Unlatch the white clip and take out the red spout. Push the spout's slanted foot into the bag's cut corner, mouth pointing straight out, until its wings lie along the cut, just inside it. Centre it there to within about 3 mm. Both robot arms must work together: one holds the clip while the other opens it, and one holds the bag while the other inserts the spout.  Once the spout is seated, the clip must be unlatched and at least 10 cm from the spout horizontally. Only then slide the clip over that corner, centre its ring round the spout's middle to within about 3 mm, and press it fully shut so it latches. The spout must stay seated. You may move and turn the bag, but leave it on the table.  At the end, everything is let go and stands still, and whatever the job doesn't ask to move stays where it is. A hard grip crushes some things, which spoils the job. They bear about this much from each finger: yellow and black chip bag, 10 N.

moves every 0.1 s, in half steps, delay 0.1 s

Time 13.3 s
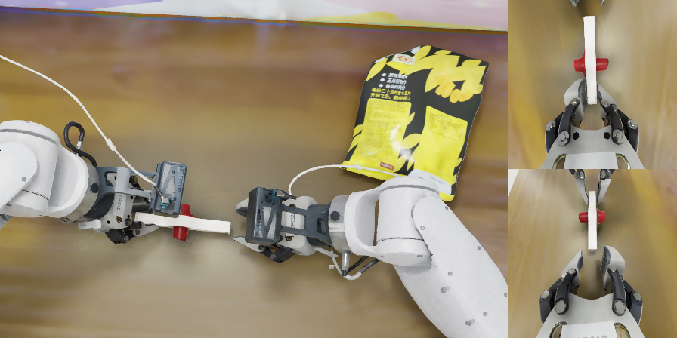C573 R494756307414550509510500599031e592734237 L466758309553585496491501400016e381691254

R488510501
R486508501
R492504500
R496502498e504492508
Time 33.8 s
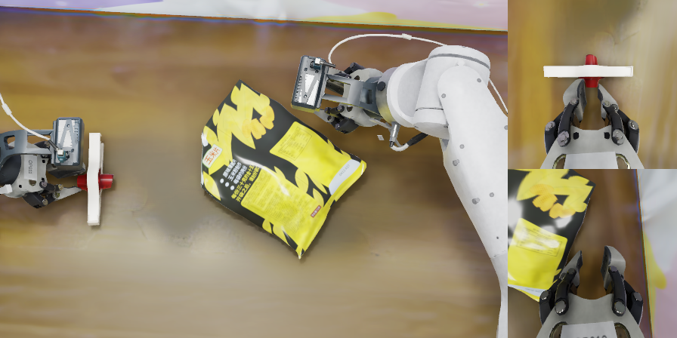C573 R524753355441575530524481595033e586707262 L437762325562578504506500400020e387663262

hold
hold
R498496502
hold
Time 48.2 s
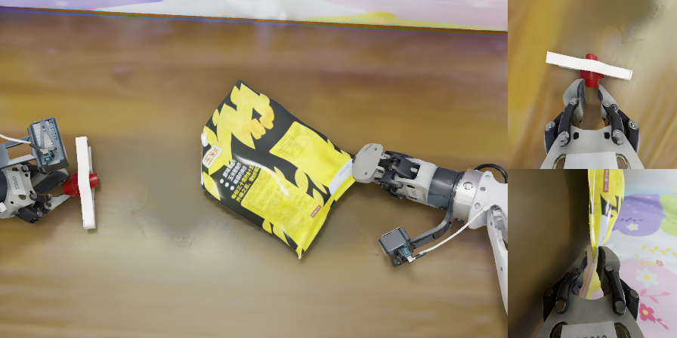C573 R537757332412529537473404512016e597735229 L432761322559579520537496407020e387652258

L492500496
L490500495
L488500497
L486500497
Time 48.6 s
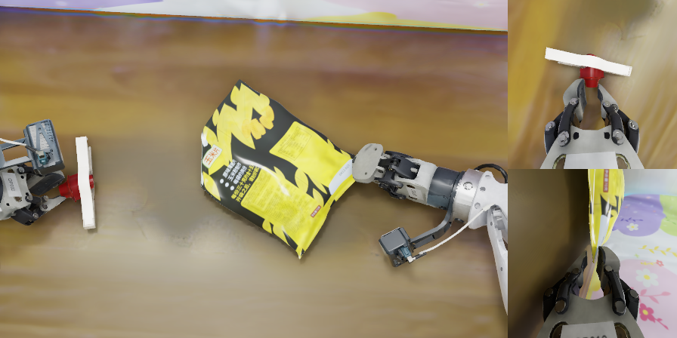C573 R537757332412529537473404512016e597735229 L431761321558579519537496407020e386652257

L490500499
L496498498
hold
hold
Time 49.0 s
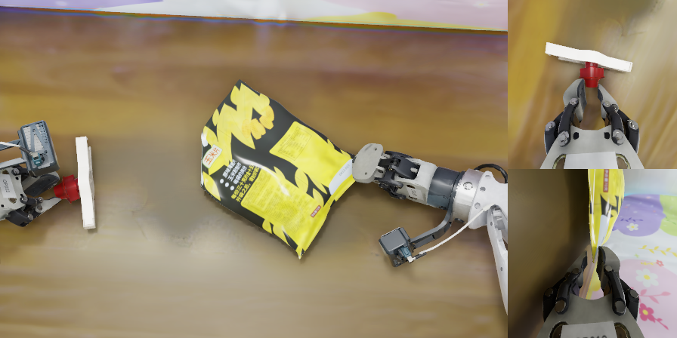C573 R537757332412529537473404512016e597735229 L429761320559579520537496407020e385652256

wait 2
L488500497
L476500493
L467498490
L463498490
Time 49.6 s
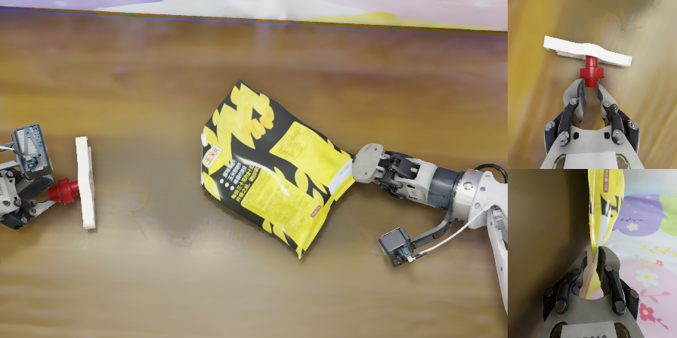C573 R537757332412529537473404512016e597735229 L425761319558579519536496407020e384651254

L467476492
L472456494
L510438507504504500490
L541434516504508500490
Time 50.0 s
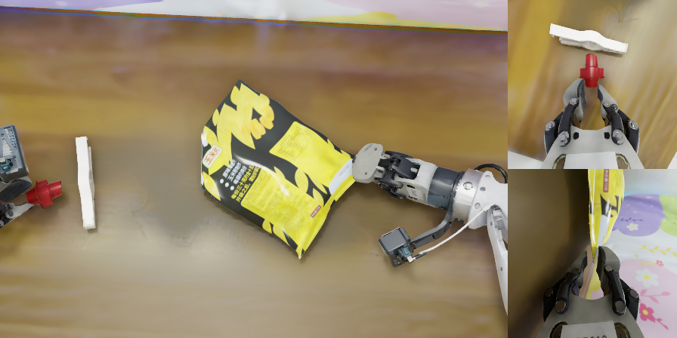C573 R537757332412529537473404512016e597735229 L421755317558579519536496407020e382650251

L567458520504514500490
L571486520506518502490
L567504516506518502490e524508531
L567504518506518502490e524512533
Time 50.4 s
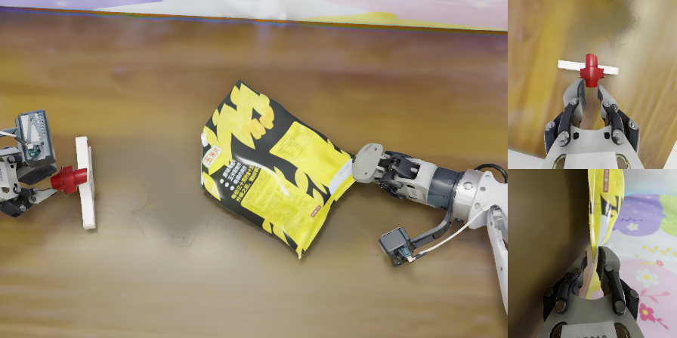C573 R537757332412529537473404512016e597735229 L434749321560579516526500403020e387646254

L571504520506518502490
L567502518504518502490
L565504518504518502490
L569504520506520502490
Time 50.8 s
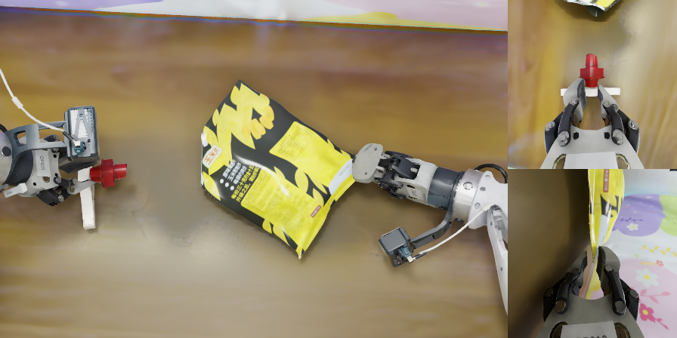C573 R537757332412529537473404512016e597735229 L447749325560579511514503401020e393648261

L567504518506518500490
L561512515504514500490
L553520511502510502490
L549520509502508500490
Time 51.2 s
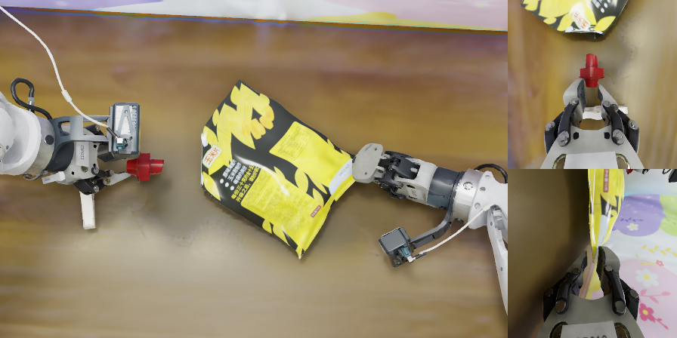C573 R537757332412529537473404512016e597735229 L459752328560579507503506400020e400650267

L532514506e511518513
L522516503e505518510
L518518501
L516518501
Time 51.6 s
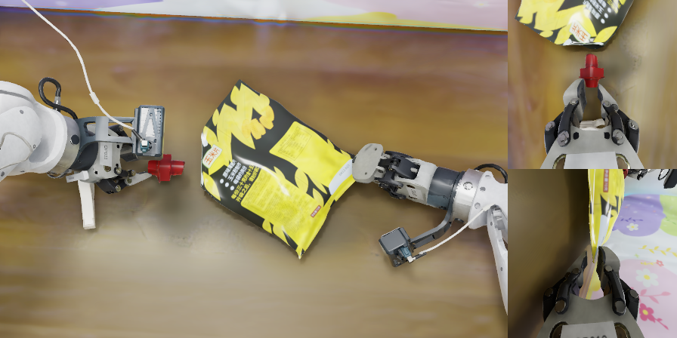C573 R537757332412529537473404512016e597735229 L464754328561579506501507400020e403653269

L514514501
L512512501
L512512501
L512512501
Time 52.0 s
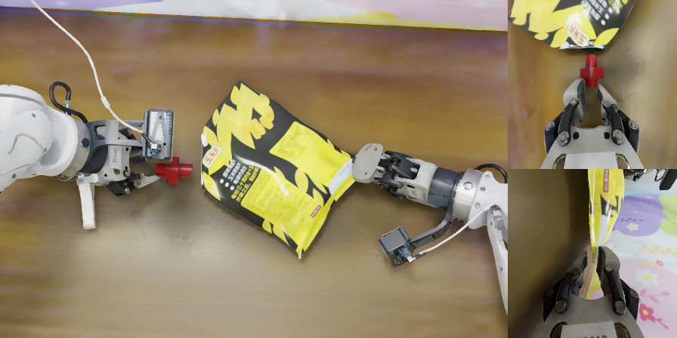C573 R537757332412529537473404512016e597735229 L466757328561579506501507400020e404654271

L512512501
L508508500
L504504500
hold
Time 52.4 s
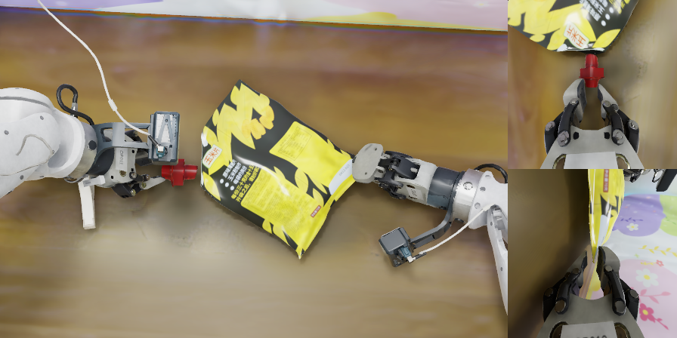C573 R537757332412529537473404512016e597735229 L468759328561579506501507400020e406655272

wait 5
L512498499502502502490
L522498499502504502490
L520496497
L516498499
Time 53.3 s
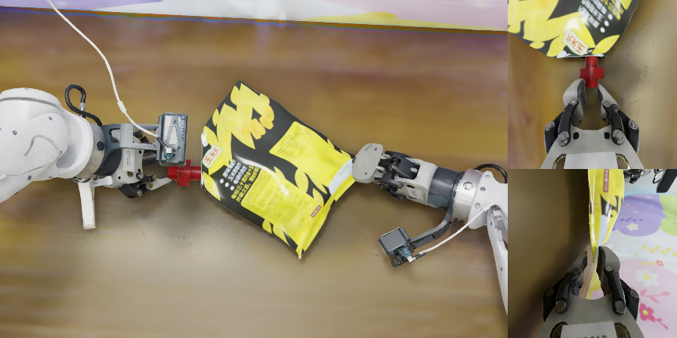C573 R537757332412529537473404512016e597735229 L471759328560579506500508400020e407655272

L514498499
L512498499
L510500497
L514498497
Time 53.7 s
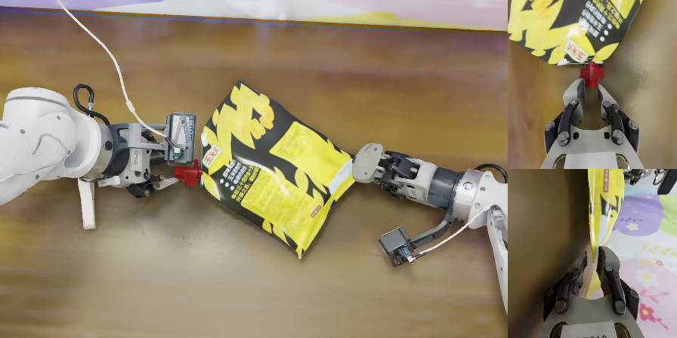C573 R537757332412529537473404512016e597735229 L473759328560579506500508400020e408655273

L514498497
L514498499
L514496499
L510496499
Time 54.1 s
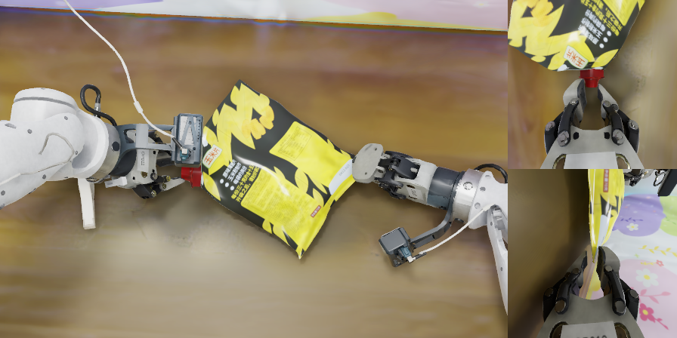C573 R537757332412529537473404512016e597735229 L476759328560580506500508400020e409655273

L506496500
hold
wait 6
L506498500
L512498497
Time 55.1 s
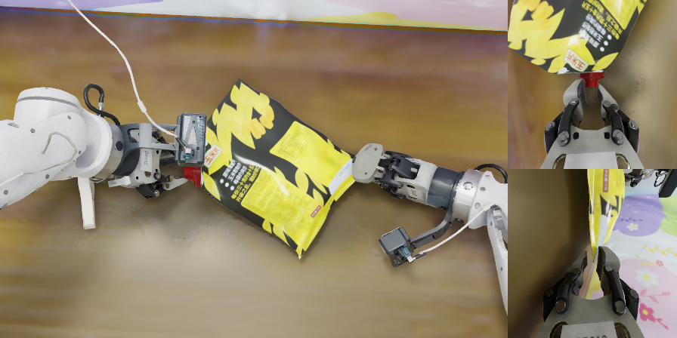C573 R537757332412529537473404512016e597735229 L476758328560580506500508400020e410655273

L514498497
L510498499
hold
hold
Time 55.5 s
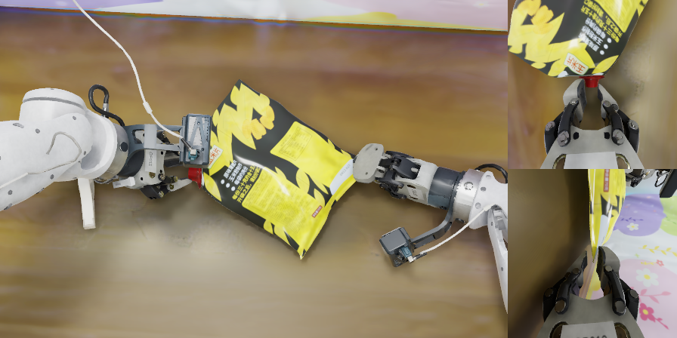C573 R537757332412529537473404512016e597735229 L478758328560580506500508400020e411655273

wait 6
R498500500500500500519
R498500500500500500519
R500500500500500500513
R504500502 L492504498
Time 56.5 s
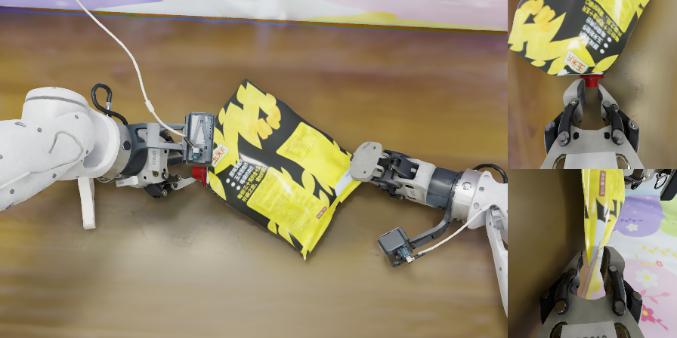C573 R536757332412529537473404511033e597736229 L479757328561579506499508400020e411655274

R504500502 L492504498
R504500502 L492502500
L496500502
R524498493 L498500496498494500490
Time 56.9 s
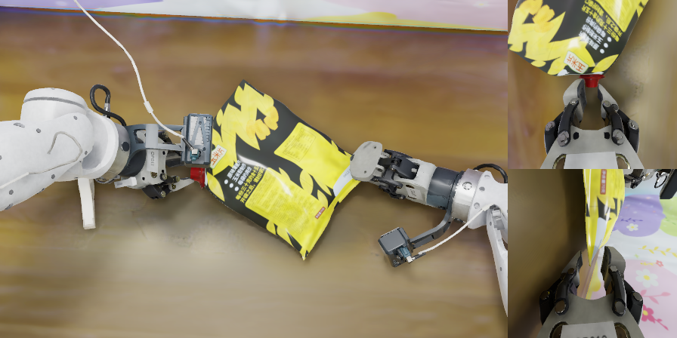C573 R537757332412529537473404511034e597735229 L478758327561579506499508400020e410654273

R543496484 L501500490498490500490
R537476482 L505500482500486500490
R517458487 L507500478500482500490
R504442494 L510500471500476500490
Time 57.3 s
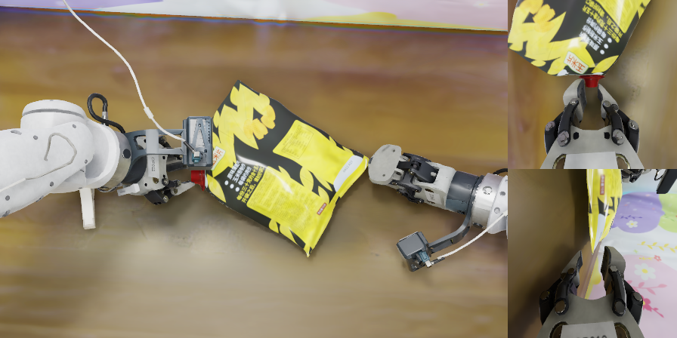C573 R543754330412529538473404512034e600734227 L479758326560579511508507401020e409653272

R500440496 L512500465500472500490
R498438498 L516500461498470498490
R498440498 L518500461498470498490e477498489
R498462496 L514498473498484500490e484504493
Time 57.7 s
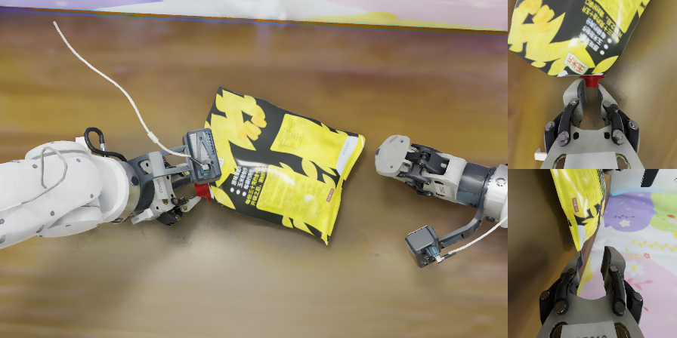C573 R543743330412529538473404512034e602732227 L480758320556580524530508405020e406650270

R498484496 L520498473498484498490
R498498496 L521500475500474498490
L517502475500484498490
L517500477500486500490
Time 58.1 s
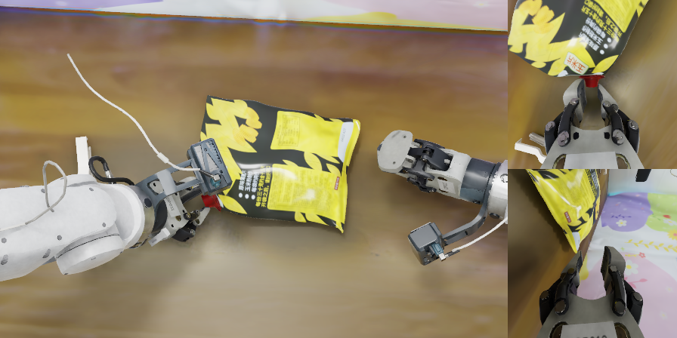C573 R543740330412529538473404512034e603731227 L484758315552579532544507411020e404650269

L515500483500480500490
L521500477498484498490
L513502483498492498490
L511502487500492500490
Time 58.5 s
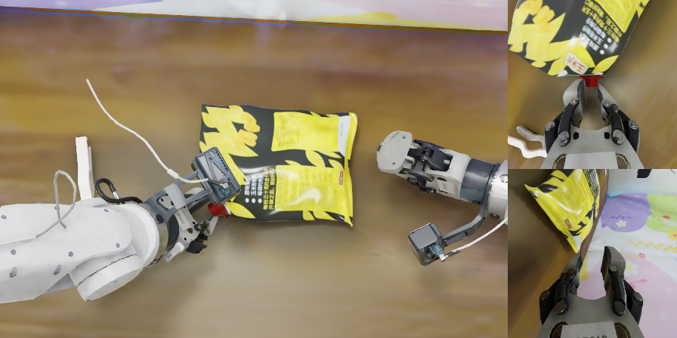C573 R543739329412529537473404512034e603731227 L486758313548579538554507416020e405651270

L511500489500488500490
L515500485498490500490
L515500487500490500490
L515500487500488500490e500516506
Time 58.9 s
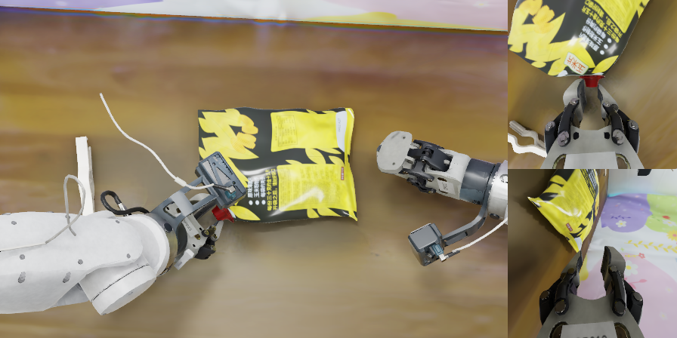C573 R543739329412529537473404512034e603731227 L487758312544579542561508421020e406652271

L511500489500494498490e496514504
L508500494
hold
hold
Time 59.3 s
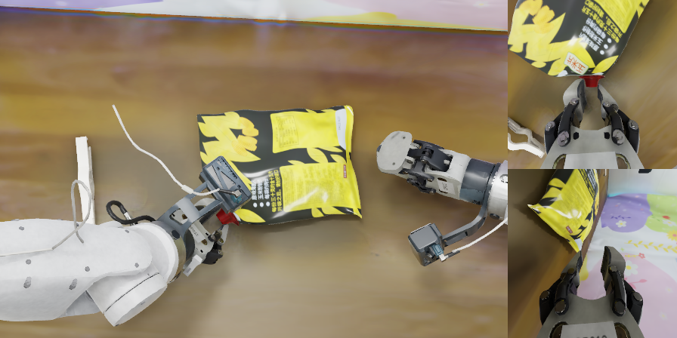C573 R543739329412529537473404512034e603731227 L489758310543579543564507423020e406654271

hold
R490498503490512499500 L502500500500500500534
R478494505478522497500 L500500500500500500534
R470492506476526497500 L489482489500500500528
R468490506476526497500 L479464479500500500509
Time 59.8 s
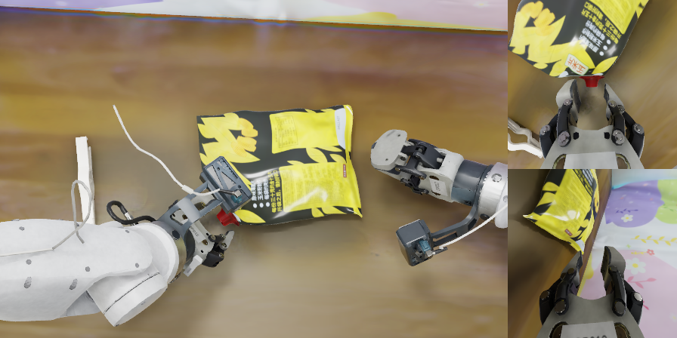C573 R541739330416535542474407525034e603732226 L489758310543579543564507423047e405653270

R470490506476526497500 L465448488496494492500
R470488506478526495500 L456444501491486486500
R480492503488516497500 L468464506495488490500
R478490503488514499500e507490512 L475476519493486486500e454514473
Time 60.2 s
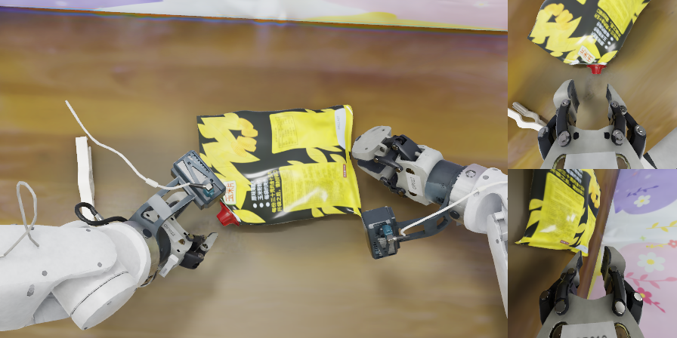C573 R535738330426545550478414546034e600734227 L482748308546578543569500427052e394650263

R480494509478524497500e541452520 L470480534487480479500
R474496505476526493500 L459476548486474473500
R474500505473526490500 L459476546487476475500
R472500504471526490500e517446547 L459476546487474475500
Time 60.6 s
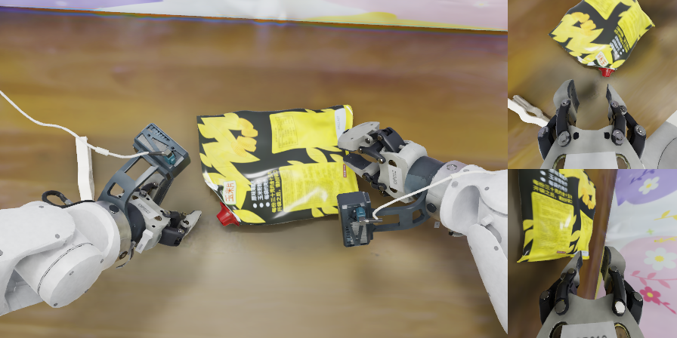C573 R530736332435554553488423563034e603728232 L476744315552574543577481439052e385653257

R472496506471528492500e493468550 L461476548487474475500
R474492507473528491500 L461476546487476475500
R470490508476526493500 L459476546487476475500
R471488510478526495500 L459478546486474473500
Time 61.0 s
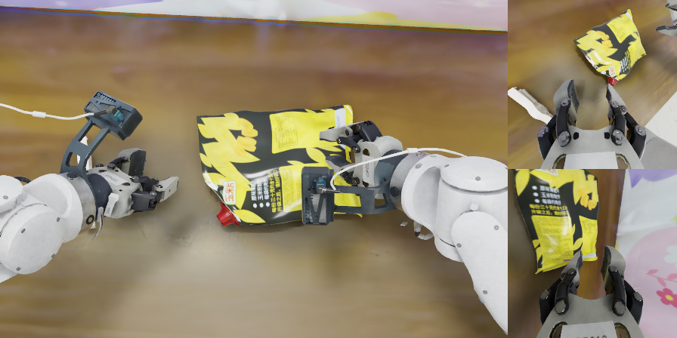C573 R524736332448568552499439579034e601721241 L468738324558568545581461456052e379657251

R473492510476526495500e481454557 L458482544485474475500e477528479
R472492508474526495500e481444559 L456488543485476475500e479530481
R478492509475526491500 L454490543486476473500
R474492509475526491500 L450498539487474475500
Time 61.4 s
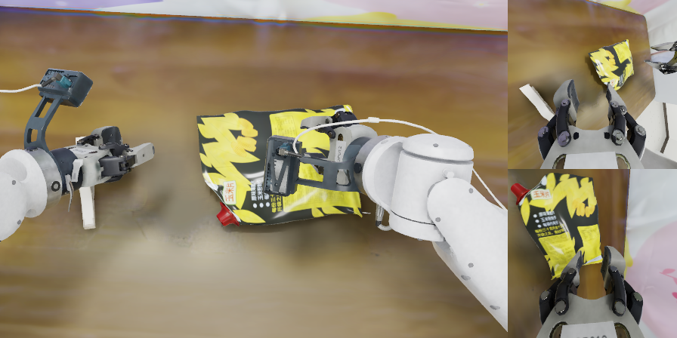C573 R519734333457577548512453587034e597715251 L461735332562562548578444472052e376661248

R472490508474526493500e461450554 L450502537487474475500
R472490508474528495500e465442550 L452502537487476475500
R480492509476528493500 L450502537485476475500
R474494505476526493500 L450502537485476475500
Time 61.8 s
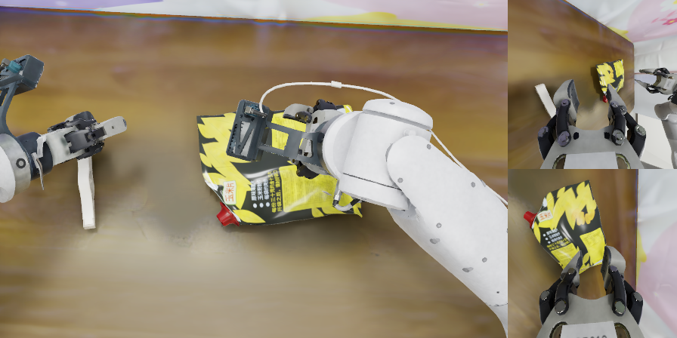C573 R513733334469587538531471591034e587705262 L451735340564555554567426495052e374665246

R470494504476528495500e460430538 L450502537487476475500
R468496504476530495500 L450502537487476475500
R468496506478530495500 L450504535487476475500
R460500498478530497500 L450502535487476475500e496524496
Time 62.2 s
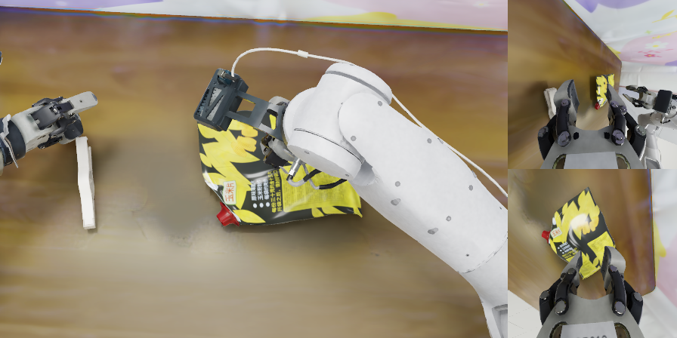C573 R506732334475593528546486587034e579696268 L443735346564549559553416511052e373668246

R456502495482532497500 L450502535485476475500e496524498
R447510487488530501500 L454502533487478477500
R441516479494528502500 L460502530489480481500
R447516479498522504500e478478505 L469502524491484484500
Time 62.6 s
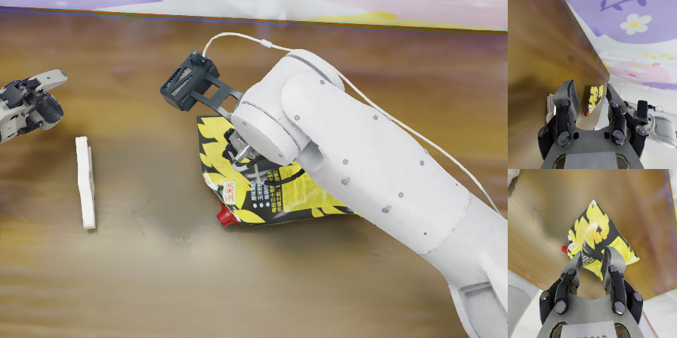C573 R496733332480595523565496576034e570689272 L434735353562544565535410527052e373671245

R444518475504516506500e490476503 L485502511496494492500
R451520479512516503500 L496504502
R438524467512516505500
R459518476508508504500
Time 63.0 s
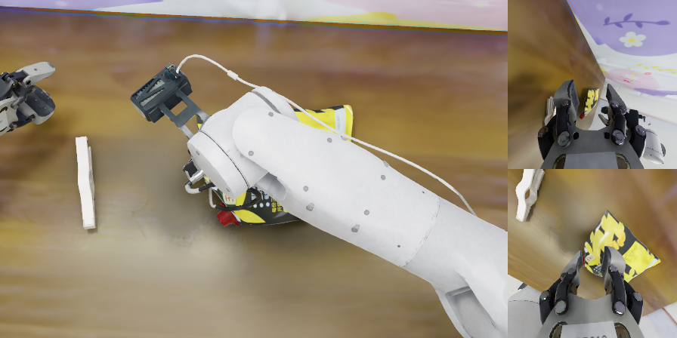C573 R484736328478593530576497565034e566687273 L431735355561543567529409531052e373672246

R459518476508508504500e486490503
R451520477510516507500e480492503
R440524467512514505500
R461516476508508504500
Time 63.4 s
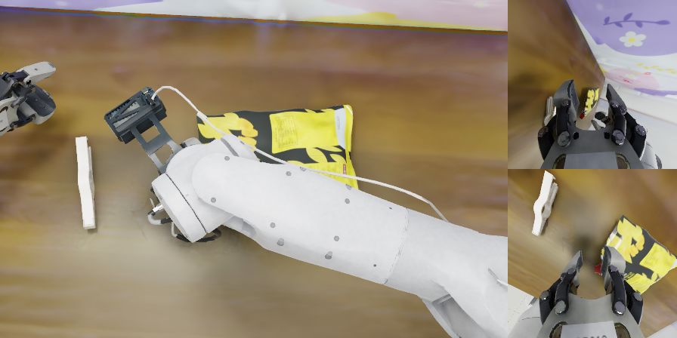C573 R473740323477589540583496556034e562688273 L431735355561542567529409531052e373672246

R459518476506508504500
R449520477510516507500
R434528464512516507500
R458520474506508504500
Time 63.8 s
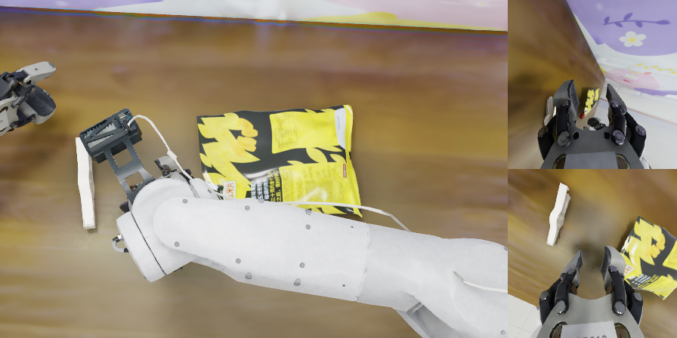C573 R463744318478585548588496547034e555694273 L431735355561542567529409531052e373672246

R458518474506508504500
R451518477510516507500
R431532454505518512500e414656437
R446530459501516512500e429614444
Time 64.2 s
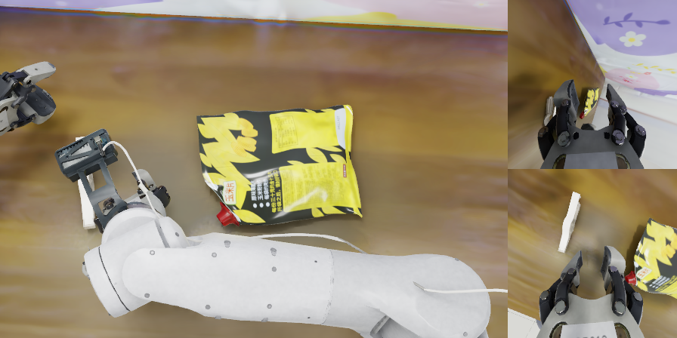C573 R457745316479580556590494543034e547705270 L431735355561542567529409531052e373672246

R454530461499514510500e437586444
R462524470498512506500
R466520474498508504500
R477516481500508504500
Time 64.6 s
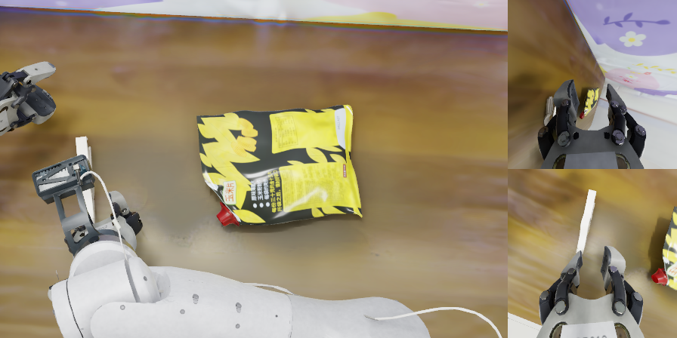C573 R447749311479576561594498535034e535722259 L431735355561542567529409531052e373672246

R481514483500508502500
R485512485
R487510487498504500500
R489508491500506500500
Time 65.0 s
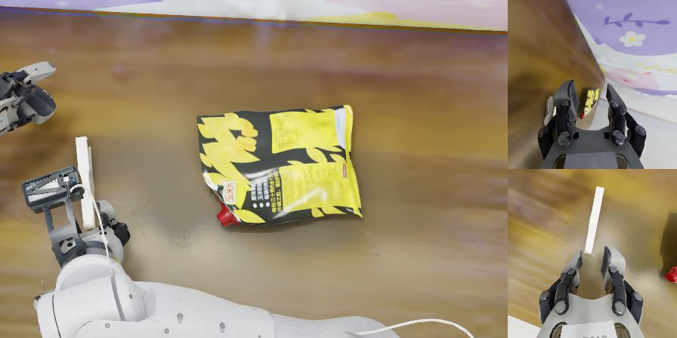C573 R444750309479575563595499532034e530726255 L431735355561542567529409531052e373672246

R487508487500506500500
R487508487500506500500
R493508490
R498506492
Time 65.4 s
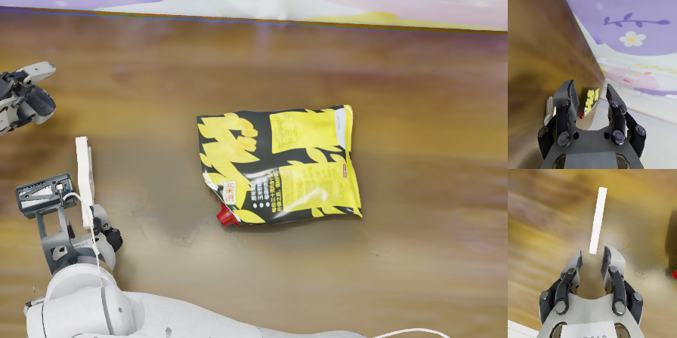C573 R441751308480573565596500529034e527728251 L431735355561542567529409531052e373672246

R502502496
hold
R502502496
R502502496
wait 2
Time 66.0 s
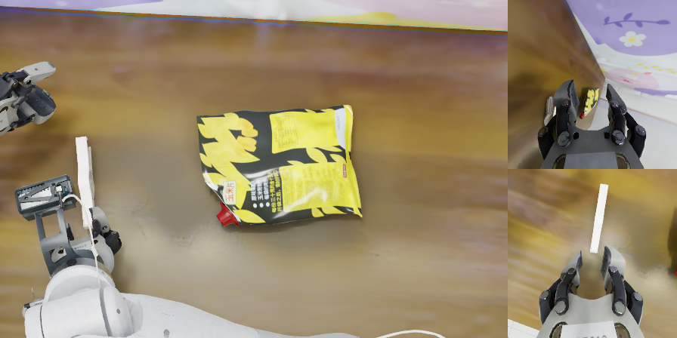C573 R441752308481574564596500529034e527729251 L431735355561542567529409531052e373672246

hold
R502516502
R504526504
R504528506e494532464
R502524506e490536457
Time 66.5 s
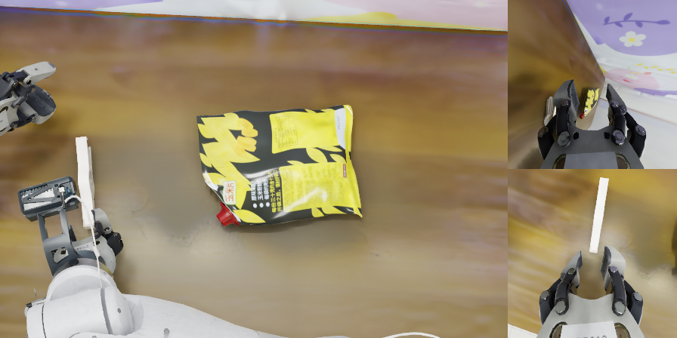C573 R442755308481574565596499528034e527730249 L431735355561542567529409531052e373672246

R500522498
R498514504
R497508510
R497510510e486514471
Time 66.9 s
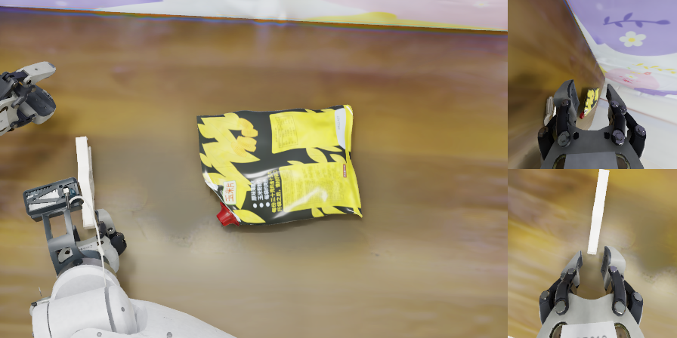C573 R442759309482575564596500528034e525734244 L431735355561542567529409531052e373672246

R497510510e484516467
R496510502e497506488 Le500498498
R498506506
R500500508
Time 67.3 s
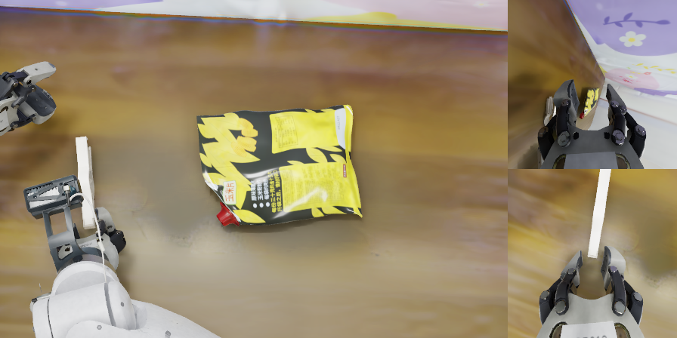C573 R441760310481575564596500528034e523735241 L431735355561542567529409531052e373672246

R500500504
R500498504
R500498504
R500498504
R500498504
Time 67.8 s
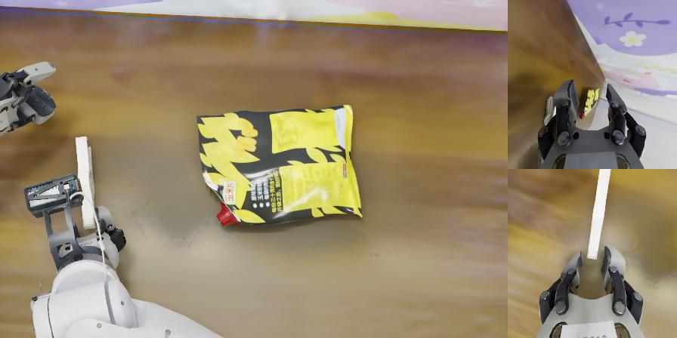C573 R441760310481575564596500528034e523735241 L431735355561542567529409531052e373672246

hold
R500498500502498502466
R500498500502498502466
R500500498500500500478
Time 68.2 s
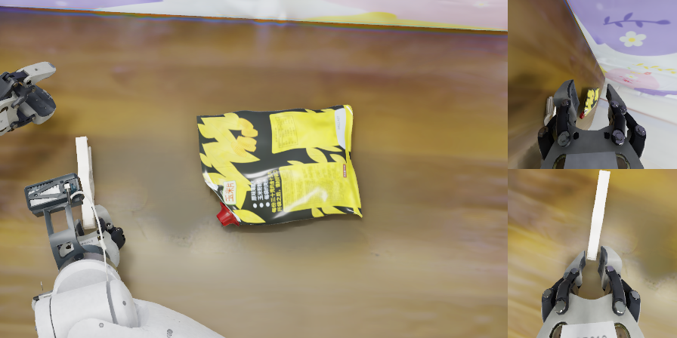C573 R442760311481574565596500529016e523735241 L431735355561542567529409531052e373672246

R498500498500500500485
R498500498500500500485
R500500500500500500485
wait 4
R527492490500494500490
R553482483500488500490
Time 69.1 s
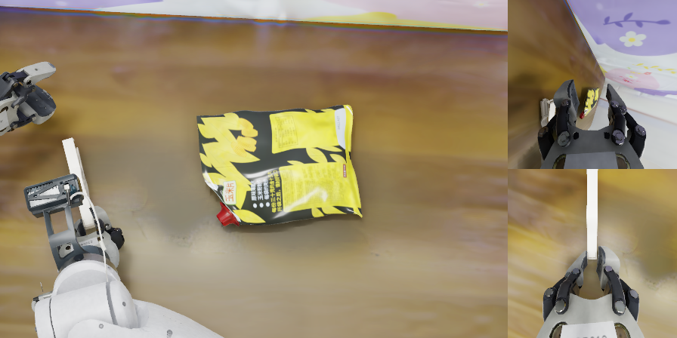C573 R442760310480574564596500530016e525736241 L431735355561542567529409531052e373672246

R567476480500486500490
R543480486502490502490e535530478
R545492481502490502490e536534466
R554506469498486502490
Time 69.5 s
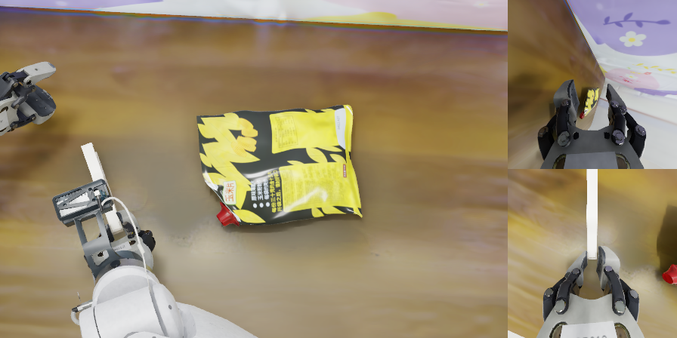C573 R453756307475573563593499538016e535741240 L431735355561542567529409531052e373672246

R568508470500484500490
R547502481500490500490
R549502481500490502490
R559502475500486502490
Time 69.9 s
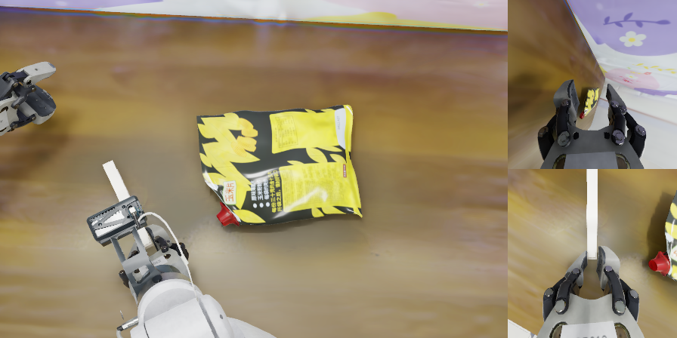C573 R464757301468574560588500548016e549747235 L431735355561542567529409531052e373672246

R571504474502486500490
R545498483502490502490
R547500483502490502490
R557500477502486500490
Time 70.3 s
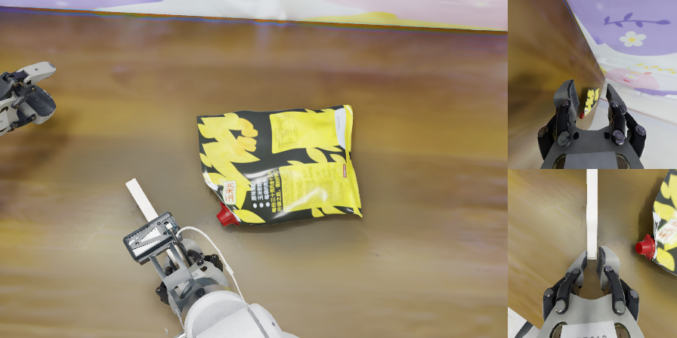C573 R474758297463573557584500555016e560749231 L431735355561542567529409531052e373672246

R561502477502486500490
R547500483504490502490
R542500496502494502490
R534500502e548484503
